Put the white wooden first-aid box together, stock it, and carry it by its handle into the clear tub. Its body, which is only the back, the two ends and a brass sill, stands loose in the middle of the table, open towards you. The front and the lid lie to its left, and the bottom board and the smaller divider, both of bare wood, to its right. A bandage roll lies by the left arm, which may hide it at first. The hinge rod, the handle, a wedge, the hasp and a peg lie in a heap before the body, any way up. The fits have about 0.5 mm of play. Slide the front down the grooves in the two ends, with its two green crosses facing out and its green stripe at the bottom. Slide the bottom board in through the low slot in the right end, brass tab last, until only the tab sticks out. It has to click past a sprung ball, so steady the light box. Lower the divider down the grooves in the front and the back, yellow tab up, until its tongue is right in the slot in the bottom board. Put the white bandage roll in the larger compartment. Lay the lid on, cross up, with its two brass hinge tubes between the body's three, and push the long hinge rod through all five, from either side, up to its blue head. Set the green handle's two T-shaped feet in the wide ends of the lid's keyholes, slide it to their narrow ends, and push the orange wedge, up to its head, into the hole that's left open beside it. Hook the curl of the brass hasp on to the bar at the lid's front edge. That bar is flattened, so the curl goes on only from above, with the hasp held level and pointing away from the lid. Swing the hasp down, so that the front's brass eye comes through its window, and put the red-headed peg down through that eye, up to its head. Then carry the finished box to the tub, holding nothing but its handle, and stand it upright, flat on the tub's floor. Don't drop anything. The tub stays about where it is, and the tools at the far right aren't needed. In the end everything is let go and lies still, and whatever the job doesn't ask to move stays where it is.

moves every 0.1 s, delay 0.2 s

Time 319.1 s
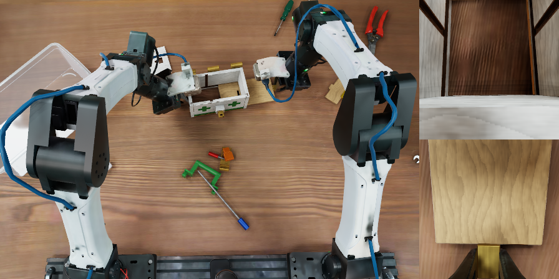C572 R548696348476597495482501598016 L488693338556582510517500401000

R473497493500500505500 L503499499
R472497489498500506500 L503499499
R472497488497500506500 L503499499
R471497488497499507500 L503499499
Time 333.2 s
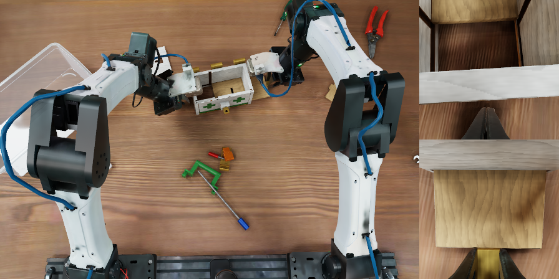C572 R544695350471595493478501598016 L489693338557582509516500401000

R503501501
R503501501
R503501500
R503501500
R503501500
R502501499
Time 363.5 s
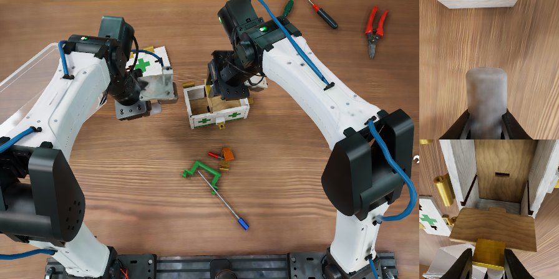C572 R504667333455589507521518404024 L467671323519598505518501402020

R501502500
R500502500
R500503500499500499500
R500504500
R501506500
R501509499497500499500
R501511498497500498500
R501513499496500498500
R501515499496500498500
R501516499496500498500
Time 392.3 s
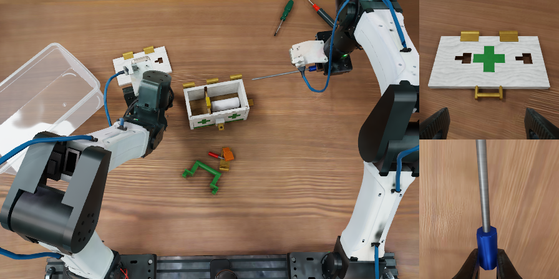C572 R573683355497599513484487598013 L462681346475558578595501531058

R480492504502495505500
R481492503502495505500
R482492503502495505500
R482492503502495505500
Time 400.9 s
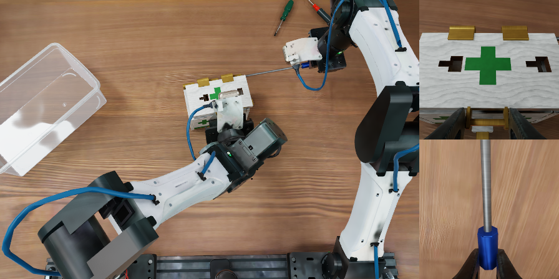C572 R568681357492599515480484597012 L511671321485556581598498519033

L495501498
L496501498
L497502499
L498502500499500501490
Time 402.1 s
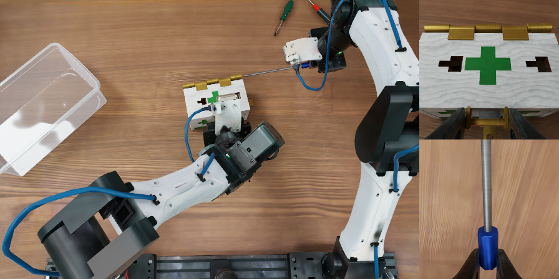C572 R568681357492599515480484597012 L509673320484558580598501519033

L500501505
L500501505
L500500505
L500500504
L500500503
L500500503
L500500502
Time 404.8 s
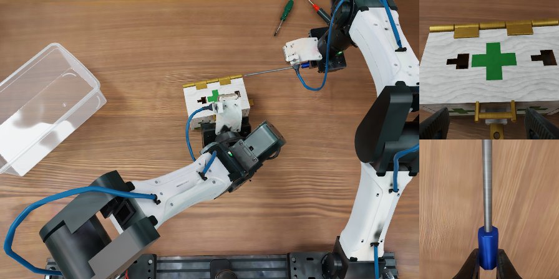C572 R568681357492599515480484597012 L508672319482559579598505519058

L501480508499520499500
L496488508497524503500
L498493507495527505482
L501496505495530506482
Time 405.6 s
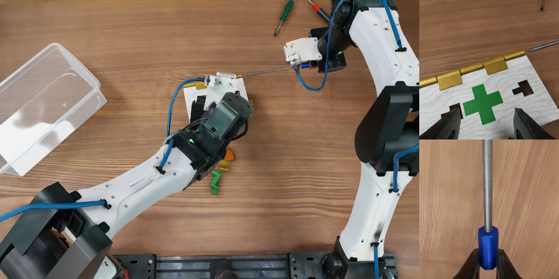C572 R568681357492599515480484597012 L508663329513561579598504481041

L508495502497533502500
L509493503498533501500
L512490505498534500500
L514488507499534499500
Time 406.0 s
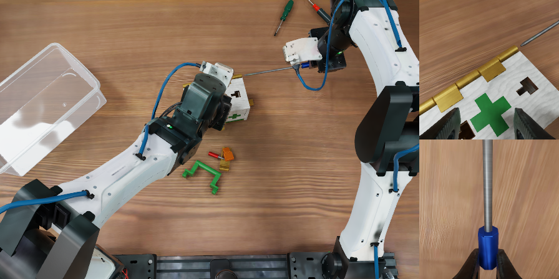C572 R568681357492599515480484597012 L506665332530566569589507455041

L514492508499534499500
L513495506499533499500
L513496506499533499500
L512494506500533498500
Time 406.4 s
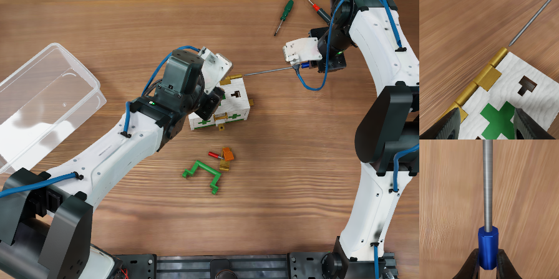C572 R568681357492599515480484597012 L507664336546569555573506432041

L511494507501533497500
L511493507501531496500
L511492504502525496500
L511492503503522496500
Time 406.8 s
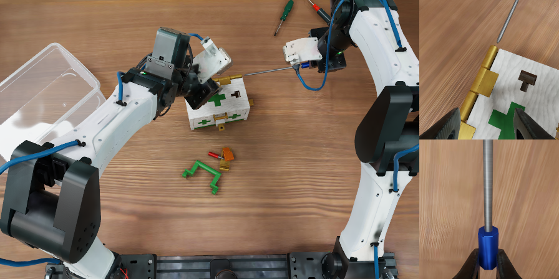C572 R568681357492599515480484597012 L507666340558573537551502414041

L509492503502520496500
L507494505501520496500
L505494504502514496500
L506494503503513495500
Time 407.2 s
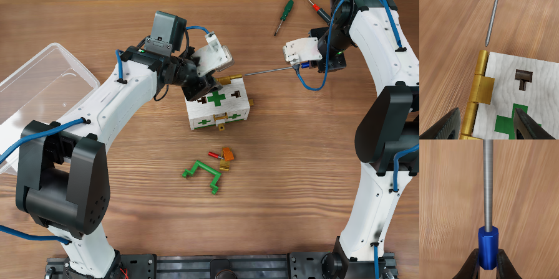C572 R568681357492599515480484597012 L508667341563574524534501406041

L506494501501512495500
L506494502501509495500
L504494501501506496500
L504493499500504496500
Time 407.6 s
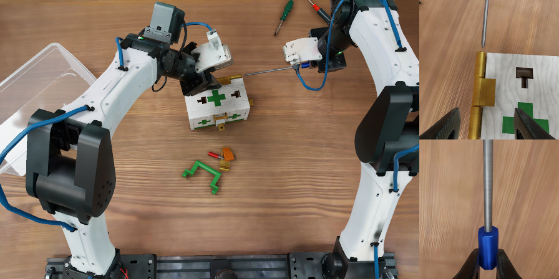C572 R568681357492599515480484597012 L509667342566573519525502403041

L505492499500503496500
L504494499499502496500
L504495499499502496500
L503495499499501496500
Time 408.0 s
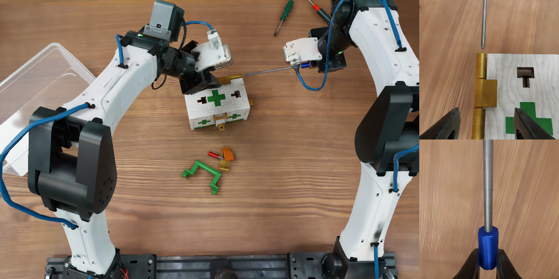C572 R568681357492599515480484597012 L509667342566573518523503403041

L502497499
L501498499
hold
hold
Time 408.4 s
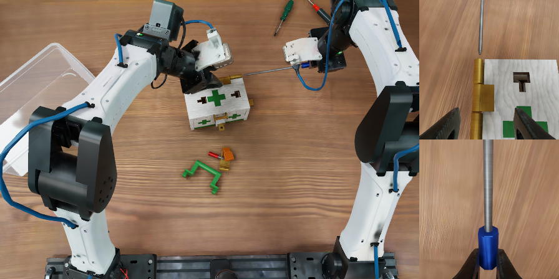C572 R568681357492599515480484597012 L510666342569571516521502402041

hold
hold
R500500501500500500508
R499500500
R498500500
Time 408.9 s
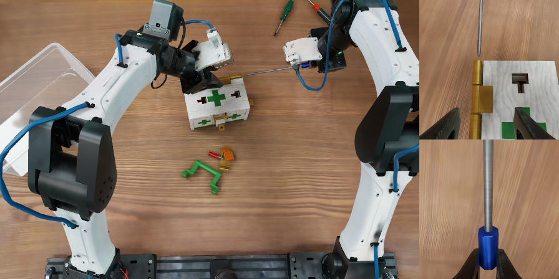C572 R568681357492599515480484597012 L510666342569570516521501402041

R496500500
R495500500
R493500500
R493500500500499500500
R493500500
R493500500
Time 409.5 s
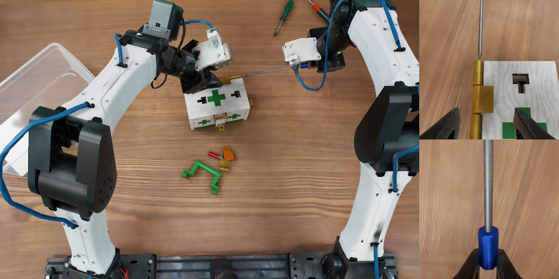C572 R566681357492599515479484597013 L510665342569570516521502402041

R493500500
R491500500
R490500500
R489500499
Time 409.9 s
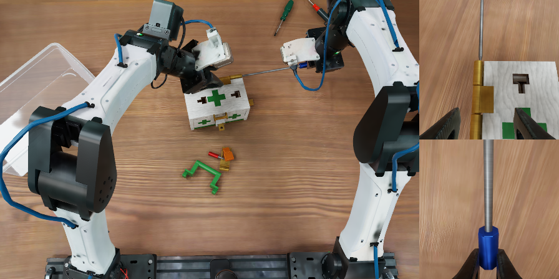C572 R566681357493599515479484596013 L510665342569570516522501402041

R488500499
R489500498
R492500498
R494500498
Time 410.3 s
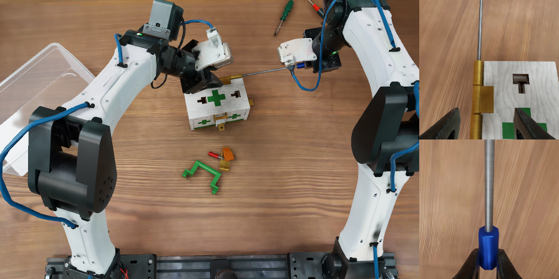C572 R564681356493599515479484596013 L510665342569570516522501402041

R495500498
R495500498
R496500499
R497499500
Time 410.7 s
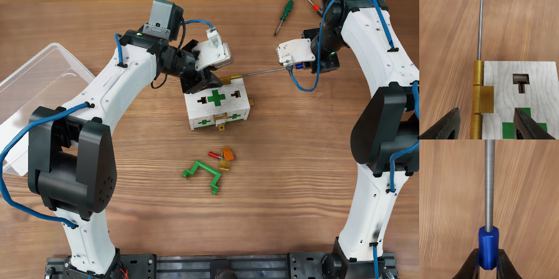C572 R564681356493599514480485597013 L510665342569570516522501402041

R498499500
hold
hold
hold
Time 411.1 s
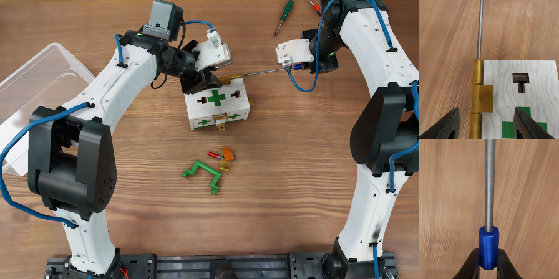C572 R563681356493599514480485597013 L510666342569570516522501402041

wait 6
L493497498500500500460
L486495496500500500460
L474488493500501500485
L466481489
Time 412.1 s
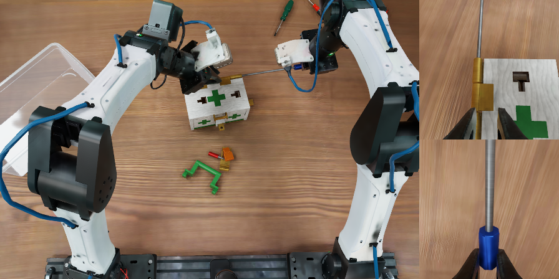C572 R563681356492599514480485597013 L508666342569571516523500403000

L469479490504503499500
L470488489504504498500
L470499487503505498500
L474505487502505498500
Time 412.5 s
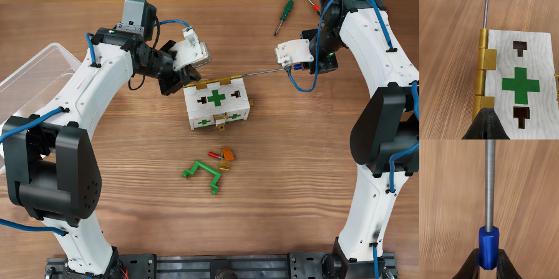C572 R563681356492599514480485597013 L495662340567572518526500403000

L479515490502505498500
L485523491503506498500
L488529492503505498500
L493534494502505498500
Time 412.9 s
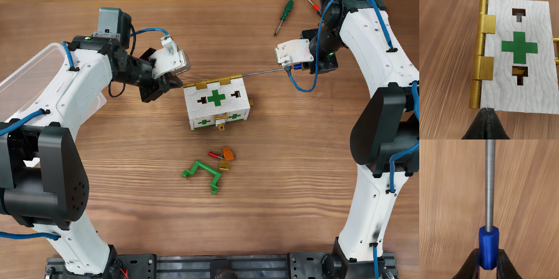C572 R563681356492599514479485597013 L486668336567572517525499403000

R500499500 L497539495501504498500
R500499500500500499500 L508535496499504498500
R500498500501500498500 L514530495497504498500
R500497500 L516519496497504498500
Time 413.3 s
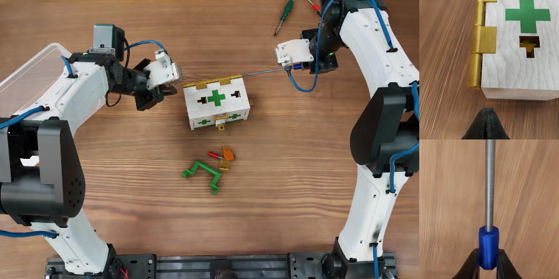C572 R563681356492599514479485597013 L483677336567571519524504403000

R501497499501501497500 L516513496497504498500
R502498499500501496500 L515512495496503498500
R503498499500502496500 L512511496496502498500
R501499498500502496500 L510510495496502498500
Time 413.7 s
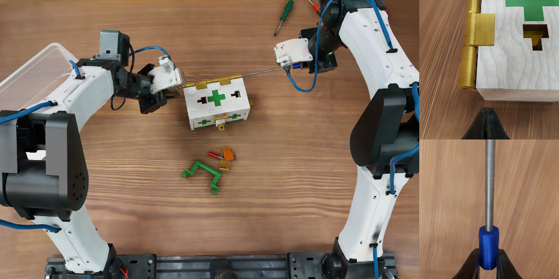C572 R562679356492598515478483596013 L485680337568571519523504403000

R501499498500502496500 L509510495496502498500
R499501497499502496500 L509510495496502498500
R497502497499503497500 L509510495496502498500
R493503496499503497500 L508508496497502498500
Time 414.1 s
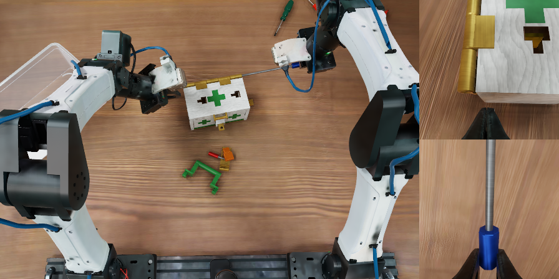C572 R561678356493598516477483596013 L485680337568571519523504403000

R488504495499503497500 L505503498
R483504495499502498500 L502500499
R478504494
R472504493
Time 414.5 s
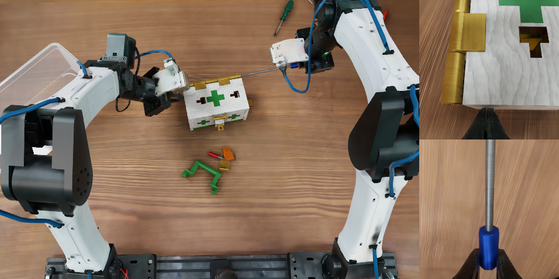C572 R560678355497599517479483596013 L487682336569571516522501402000

R466504492498500502500
R459505491497499504500
R455506490497499506500 L502499500
R456506490497499506500 L503499500
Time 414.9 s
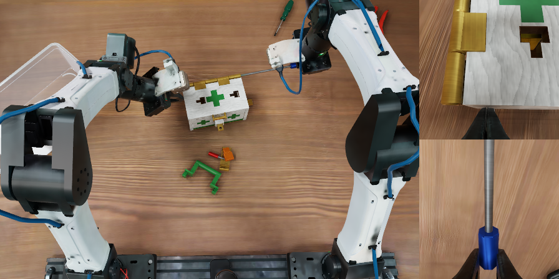C572 R558678355502598518479483596013 L486683336569571516522500402000

R462506490497500506500 L503499500
R468505491497501505500 L503499500
R471505492497502504500 L502499500
R472505492498501503500 L502499500
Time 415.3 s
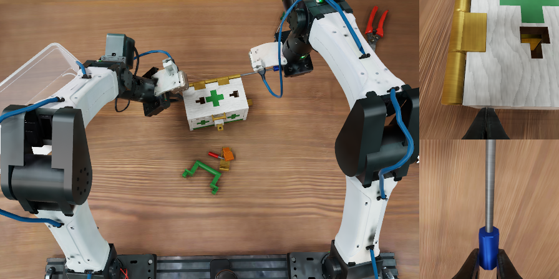C572 R547678353499599517478483596013 L486683335569570516522500402000

R473505493498502502500 L502499500
R475505493498502501500
R476505494
R478504495
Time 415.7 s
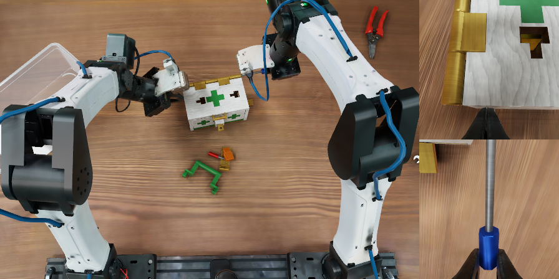C572 R539678351497599517478483596013 L487683335569570515522500402000

R480504496
R486504499
R488504500
R489504501 L498499501
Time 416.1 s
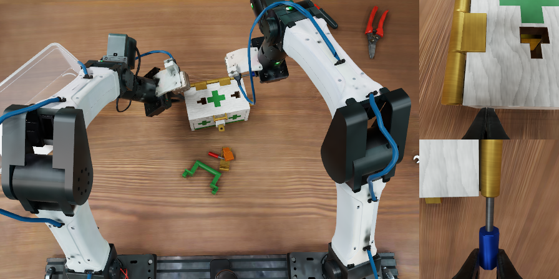C572 R533678349496599516478483596013 L487682335570570515521500402000

R491504502 L498499501
R491504502
R491504502 L498499501
R490505502
